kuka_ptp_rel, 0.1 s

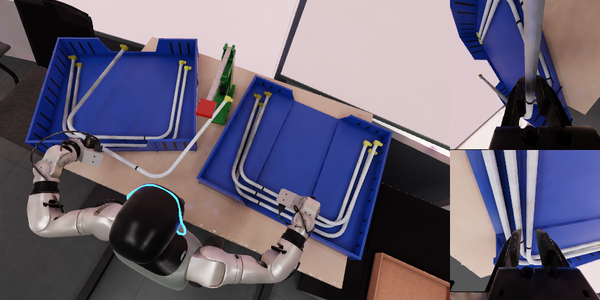R joints -37 -65 13 27 -29 -4 78, 307 -345 65, 24 -7 -97, 97 -5 24, 25. L joints 41 65 56 4 14 -35 -53, 185 399 134, 66 1 -76, -75 6 -65, 12. Camera 20 -142 964, 38 14 -92, 43 -90 4

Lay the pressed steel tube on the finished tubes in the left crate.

R: GRIP(25.4)
L: PTP_REL {A1 0.11, A2 -0.05, A3 0.02, A4 -0.16, A5 -0.01, A6 0.09, A7 -0.14}
L: GRIP(0.0)
